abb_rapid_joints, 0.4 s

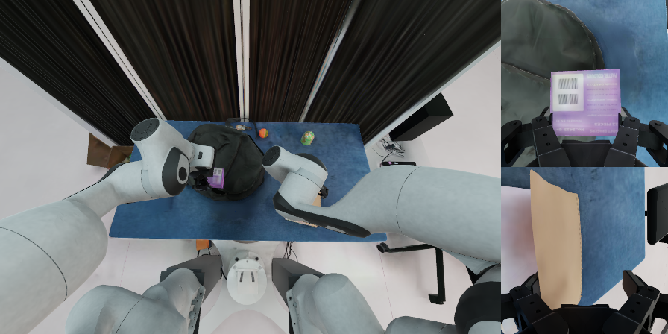R joints 119 -18 -102 -145 -54 110 25, 366 -253 106, -15 -61 -78, -17 -76 63, 85. L joints -16 -14 8 -153 -20 139 53, 400 151 180, -1 -26 -97, -100 3 0, 58. Camera 187 1 848, 36 0 -93, 4 -100 1
T_ROB_R: MoveAbsJ [118.6,-18.2,-102.5,-145.3,-53.6,109.9,24.6], vmax, fine, tool0;
T_ROB_R: g_MoveTo 85.0;
T_ROB_L: MoveAbsJ [-15.9,-14.4,7.7,-152.9,-19.6,138.8,53.3], vmax, fine, tool0;
T_ROB_L: g_MoveTo 58.2;

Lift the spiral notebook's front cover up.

T_ROB_R: MoveAbsJ [117.8,-17.0,-101.7,-145.7,-53.0,110.4,24.3], vmax, fine, tool0;
T_ROB_L: g_MoveTo 18.4;
